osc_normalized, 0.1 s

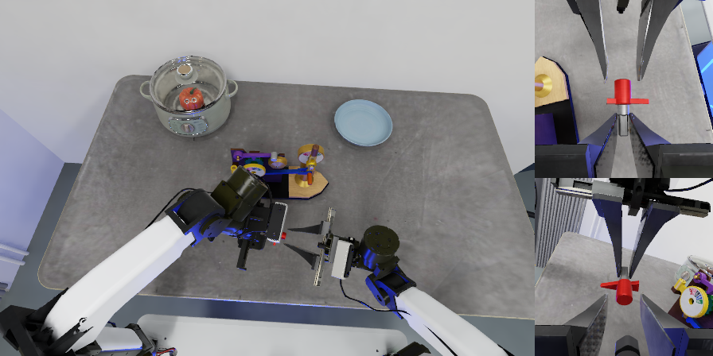R 245 -27 192, 23 96 -14, 93 -17 33, 28. L 253 23 202, 12 -45 -88, -96 18 -22, 10. Camera 67 23 820, 46 1 -89, 5 -100 1

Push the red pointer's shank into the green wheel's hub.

[0.004, 0.018, -0.004, 0.000, 0.000, 0.000, 0.37, 0.000, 0.000, 0.000, 0.000, 0.000, 0.000, 1.00]
